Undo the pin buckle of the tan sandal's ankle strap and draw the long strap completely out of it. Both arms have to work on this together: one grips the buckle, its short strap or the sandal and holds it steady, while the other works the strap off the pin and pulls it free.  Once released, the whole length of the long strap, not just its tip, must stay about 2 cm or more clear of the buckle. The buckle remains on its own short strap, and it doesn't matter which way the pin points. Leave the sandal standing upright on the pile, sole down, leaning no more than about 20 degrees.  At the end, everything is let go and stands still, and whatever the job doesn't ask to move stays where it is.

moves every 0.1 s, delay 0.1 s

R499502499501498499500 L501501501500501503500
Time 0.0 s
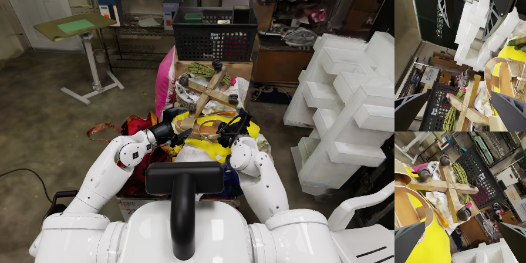C544 R537650424488519597553418522090e575680301 L499650422577505563512597478090e410669314

R499504497502497497500 L501502503500502505500
R499510495503494493494 L502504507501504511493
R496514493505490491494 L502508510500506516493
R497517492505490490492 L502506512501507518490
R498518493505490490495 L502505512501507518493
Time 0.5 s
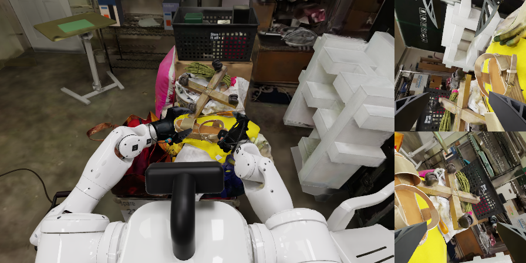C544 R535653422477513596542412522084e579679295 L500653425580520557492597477083e409665321

R497516494505490490493 L503505511501507518490
R498517495505490490495 L503505511501507517493
R497516495505490490493 L504505510501507517491
R498516496505490489495 L503506510501506518493
R497515497505490489492 L504506509501507518490
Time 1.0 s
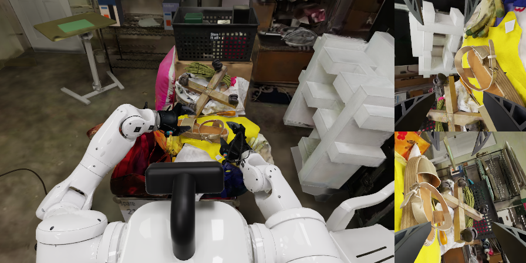C544 R532660419462509592523405519075e587675289 L501657429577543548462590480070e410656333

R497516498505490490494 L504506509501507518493
R495515498505490490493 L504506509501507517491
R495516499505490489495 L504506508501507517494
R495514500506489489493 L503508508501507518491
R496514501506489490494 L504508507501507518493
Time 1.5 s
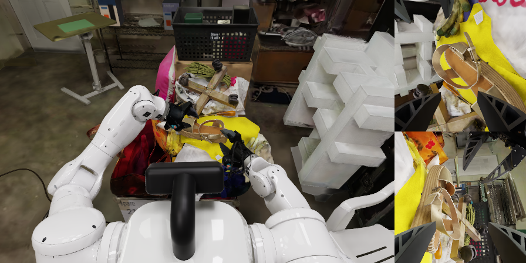C544 R529667417445508583499400509063e595670290 L502662433563568538431571488055e418645346

R496513502505490490492 L504508507501507518490
R495513502505490490495 L504507507501507518493
R494511503506490490493 L503508506500507517491
R495511504505491491495 L503507505500506515494e516473513
R497507503503494494500 L502505504500504511500e508476509
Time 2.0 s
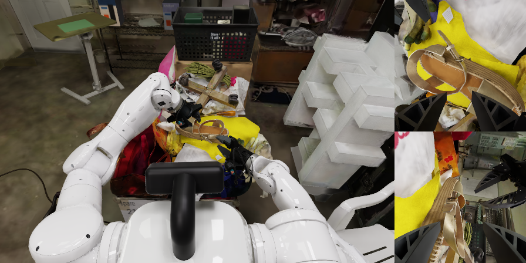C544 R526674417431511572481402497052e599666296 L504667435543585531411546498040e428635355

R499506503503495495495 L500503504501503510493
R497506502503495494495 L500504503501503509493
R498507503503495494500 L502505502501504509500
R497505502503495495500 L501505502500503509500e509479506
R498505503502496496500 L501504502500503508500e507476505
